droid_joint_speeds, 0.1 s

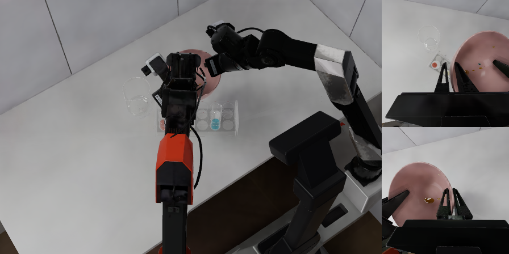R joints 37 118 -119 48 -13 35, 414 -62 208, 64 18 -74, 3 -98 -21, 8. L joints -37 121 -123 51 16 -37, 407 66 209, 64 -17 -75, 1 -97 22, 14. Camera -240 446 1393, 39 -27 -88, -57 -82 0

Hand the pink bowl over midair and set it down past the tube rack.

[0.00, 0.00, 0.01, 0.00, 0.00, 0.00, 1.00, -0.01, 0.01, -0.02, 0.02, 0.00, 0.02, 0.61]
